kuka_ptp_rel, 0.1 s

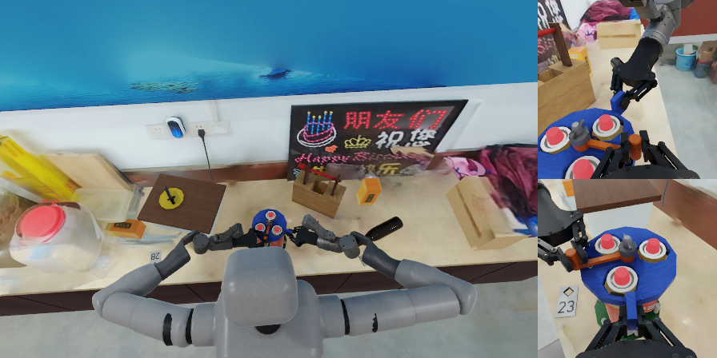R joints 51 84 -85 -126 59 1 11, 346 -99 187, 44 79 -43, 87 -48 1, 10. L joints -41 64 71 -115 -54 -5 -33, 319 -5 206, 10 -98 -18, -99 -10 -1, 14. Camera -85 -13 1249, 55 -1 -83, -5 -100 -2

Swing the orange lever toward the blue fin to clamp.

R: PTP_REL {A1 -0.02, A2 -0.14, A3 -0.02, A4 -0.15, A5 -0.02, A6 0.13, A7 -0.24}
R: GRIP(0.0)
L: PTP_REL {A1 0.81, A2 -0.66, A3 0.27, A4 -1.39, A5 0.54, A6 0.67, A7 3.94}
L: GRIP(0.0)
